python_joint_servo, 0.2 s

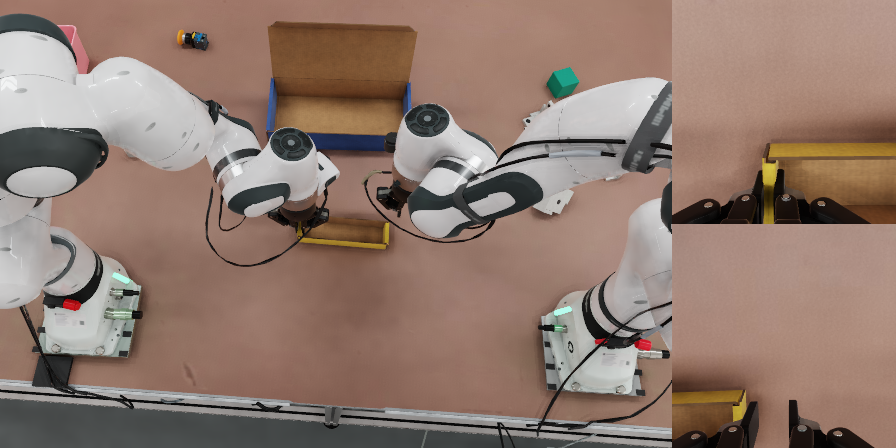R joints 98 7 -35 -146 7 150 59, 205 -131 80, 0 -5 -100, -1 -100 5, 26. L joints -79 17 8 -144 -9 160 -61, 173 99 25, 0 0 -100, -1 -100 0, 10. Camera -302 3 1166, 39 1 -92, 7 -100 2
right.servo_j([1.719, 0.126, -0.605, -2.549, 0.125, 2.620, 1.030])
right.gripper.move(0.026)
left.servo_j([-1.377, 0.295, 0.146, -2.511, -0.154, 2.788, -1.068])
left.gripper.move(0.010)

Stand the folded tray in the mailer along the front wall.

right.servo_j([1.711, 0.003, -0.648, -2.617, 0.020, 2.617, 1.079])
left.gripper.move(0.000)
